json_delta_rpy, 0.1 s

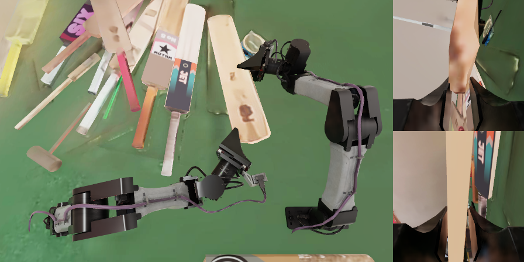R 517 -160 119, 27 96 -11, -13 -8 -99, 27. L 246 -119 159, 80 -60 7, -4 -17 -98, 24. Camera 61 3 731, 33 0 -95, 0 -100 0

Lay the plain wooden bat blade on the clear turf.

{"right": {"position": {"x": 0.1, "y": -0.2, "z": 1.6}, "grip": 0.00}, "left": {"position": {"x": -0.2, "y": -0.5, "z": 0.5}, "rotation": {"roll": 0.0, "pitch": 0.2, "yaw": 0.0}, "grip": 0.00}}
